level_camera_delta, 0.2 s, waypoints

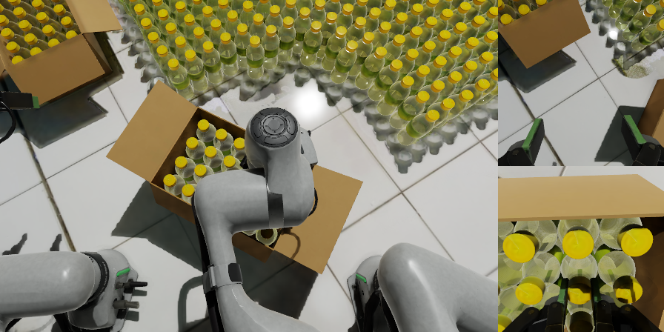R 24 755 178, 0 100 0, 88 0 -48, 30. L -486 555 296, 3 90 44, 100 -4 1, 90. Camera 925, -3 96 28, 100 3 0

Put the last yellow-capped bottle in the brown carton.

R500500500500500500515 L508502497500500500461
